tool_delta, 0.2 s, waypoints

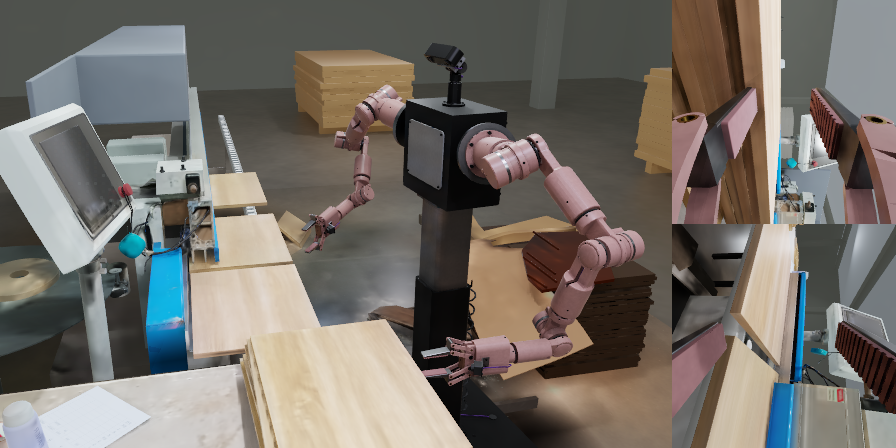R -107 822 2074, -53 18 -83, -10 -98 -15, 80. L 202 784 1233, -98 1 -22, -1 -100 -1, 43. Camera 923, 0 34 94, 100 0 0

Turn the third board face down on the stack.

R500500500500500500501 L500505501500500500519
